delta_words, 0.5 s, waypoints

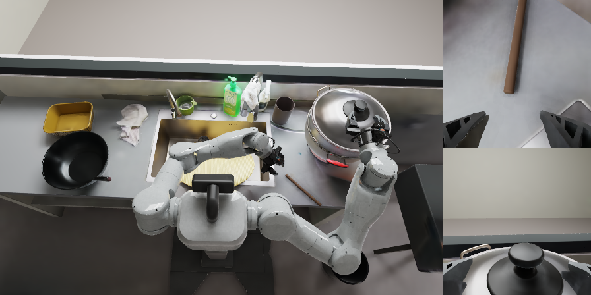R 540 781 539, 17 14 97, 99 -2 -17, 79. L 286 1129 468, 55 81 -21, -61 22 -76, 44. Camera 1191, 0 89 46, 100 0 0

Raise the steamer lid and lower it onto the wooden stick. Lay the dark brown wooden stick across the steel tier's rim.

R right 16 up 3 near 8 cw 1 tipleft 1 L right 36 down 3 near 3 cw 6 tipleft 2 close 1
